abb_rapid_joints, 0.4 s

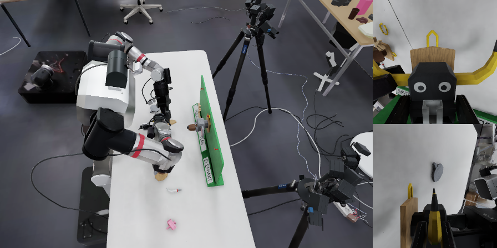R joints -72 -25 105 -93 25 13 -105, 176 158 128, -2 82 -58, -7 57 82, 16. L joints -8 65 -30 -109 85 43 -84, 215 213 125, 6 -57 -82, 33 79 -52, 56. Camera 231 -695 1285, 7 57 -82, 99 -13 0
T_ROB_R: MoveAbsJ [-72.0,-25.4,105.3,-92.7,24.9,13.4,-104.9], vmax, fine, tool0;
T_ROB_R: g_MoveTo 15.6;
T_ROB_L: MoveAbsJ [-8.3,64.9,-29.6,-109.0,84.9,43.1,-84.2], vmax, fine, tool0;
T_ROB_L: g_MoveTo 56.0;

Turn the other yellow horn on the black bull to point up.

T_ROB_R: MoveAbsJ [-71.7,-24.5,104.9,-91.1,24.9,13.1,-104.8], vmax, fine, tool0;
T_ROB_R: g_MoveTo 0.0;
T_ROB_L: MoveAbsJ [-8.3,64.7,-29.4,-109.0,85.8,43.2,-83.6], vmax, fine, tool0;
T_ROB_L: g_MoveTo 15.2;
